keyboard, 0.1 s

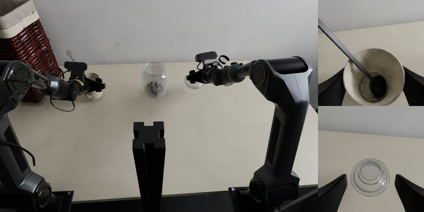R 194 560 684, -14 61 78, 98 -1 18, 79. L -281 555 623, 6 53 85, 100 0 -7, 77. Camera 651, 1 75 66, 100 -2 0

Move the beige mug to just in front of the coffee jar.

L> d15 r2 s4 x15
